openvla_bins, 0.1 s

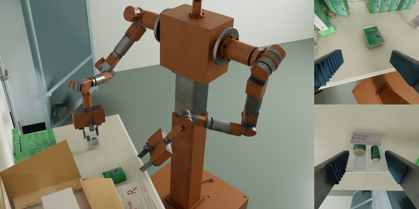R -349 156 1945, -1 81 58, -92 22 -33, 59. L -69 266 1704, -70 65 31, -15 -55 82, 82. Base. Camera 1303, 0 -83 -56

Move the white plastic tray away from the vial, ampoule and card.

128 129 125 140 121 129 155 128 128 128 128 128 128 236 128 128 128
